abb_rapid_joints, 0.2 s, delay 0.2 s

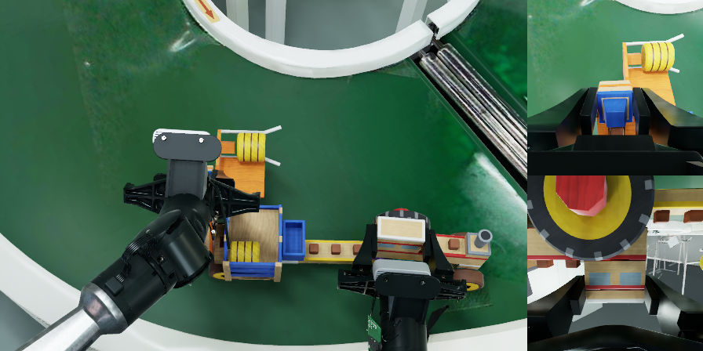R joints 48 100 -39 54 -53 -26, 385 -92 121, 97 11 -20, -11 99 0, 63. L joints -33 88 -71 36 50 -55, 386 183 182, 69 11 -71, 13 -99 -3, 32. Camera 10 22 1019, 42 9 -90, 20 -98 0
T_ROB_R: MoveAbsJ [47.9,100.1,-39.1,54.2,-52.7,-26.0], vmax, fine, tool0;
T_ROB_R: g_MoveTo 63.1;
T_ROB_L: MoveAbsJ [-32.6,88.0,-70.7,36.2,49.6,-55.5], vmax, fine, tool0;
T_ROB_L: g_MoveTo 31.8;

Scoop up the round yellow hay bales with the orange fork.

T_ROB_R: MoveAbsJ [47.9,100.2,-39.3,54.4,-53.4,-25.9], vmax, fine, tool0;
T_ROB_R: g_MoveTo 21.8;
T_ROB_L: MoveAbsJ [-40.7,79.2,-58.3,55.1,47.0,-76.3], vmax, fine, tool0;
T_ROB_L: g_MoveTo 28.6;
